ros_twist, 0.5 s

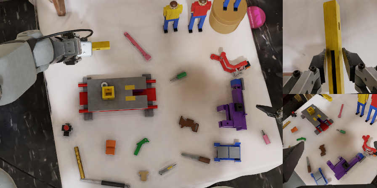R 293 -321 307, 51 57 -65, 65 -75 -15, 100. L 604 82 59, 29 -35 -89, -92 16 -36, 24. Camera 107 33 1359, 23 -6 -97, -25 -97 0

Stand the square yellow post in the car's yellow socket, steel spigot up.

right_twist: {linear: {x: 0.000, y: 0.000, z: 0.000}, angular: {x: 0.00, y: 0.00, z: 0.00}}
right_gripper: {position: 0.100}
left_twist: {linear: {x: 0.000, y: -0.001, z: 0.003}, angular: {x: 0.00, y: 0.00, z: 0.00}}
left_gripper: {position: 0.000}
